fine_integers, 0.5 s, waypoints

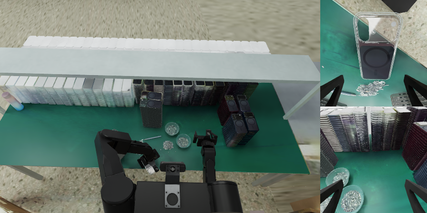R 439 -236 267, 93 -1 -37, -1 -100 -1, 99. L 323 126 63, 16 9 -98, -58 81 -2, 98. Camera -108 48 1356, 57 0 -82, 2 -100 1
43938,-23610,26669,-25948,309,-17637,9894,32254,12612,6304,-9061,28141,492,9792

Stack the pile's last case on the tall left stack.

43938,-23610,26669,-25948,309,-17637,9894,32230,13088,1734,-8990,28216,794,9966
